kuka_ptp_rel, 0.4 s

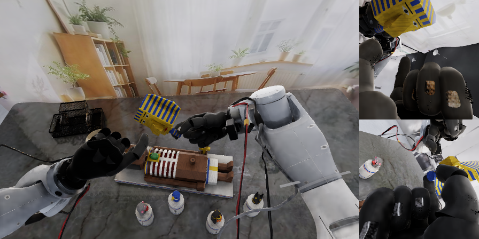R joints -58 -68 67 -78 11 45 70, 433 -5 277, -27 88 40, -10 -44 89, 11, tips -6 -140 212, 3 -149 191, -6 -114 116, 1 -118 100, 4 -112 83. L joints 63 -27 -26 -102 83 26 68, 377 79 313, 56 -73 -38, -2 -48 88, 38, tips -22 144 198, -11 185 191, -14 134 98, -5 130 90, 3 129 80. Camera 93 -19 711, 66 1 -75, -1 -100 -2

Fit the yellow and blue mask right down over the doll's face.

R: PTP_REL {A1 0.04, A2 0.73, A3 -1.95, A4 -0.16, A5 4.58, A6 0.74, A7 -1.76}
R: GRIP(0.0)
L: PTP_REL {A1 -0.29, A2 -0.44, A3 -0.06, A4 0.16, A5 0.90, A6 0.86, A7 0.32}
L: GRIP(37.6)
